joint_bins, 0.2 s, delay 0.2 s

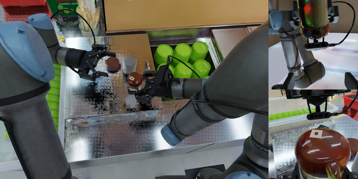R joints -60 -123 -145 56 121 -18, 422 -60 192, 38 81 -44, 91 -42 0, 63. L joints -82 -135 -84 -167 37 27, 460 19 299, -42 -87 24, 91 -41 9, 81. Camera 91 22 855, 42 -12 -90, -13 -99 7

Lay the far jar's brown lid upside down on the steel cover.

129 133 129 122 127 129 64 128 129 127 130 128 127 239
